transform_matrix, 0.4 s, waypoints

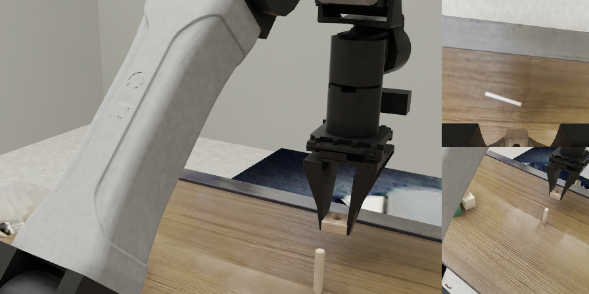R 404 -42 47, -2 0 -100, 5 -100 0, 24. Camera -187 -228 337, 83 46 -32, 48 -87 0
matrix: 0.998 0.053 -0.020 0.404 0.052 -0.999 -0.002 -0.042 -0.020 0.001 -1.000 0.047; gripper: 0.024

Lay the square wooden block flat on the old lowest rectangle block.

matrix: 0.996 -0.086 -0.013 0.302 -0.086 -0.996 -0.002 0.093 -0.013 0.003 -1.000 0.100; gripper: 0.013
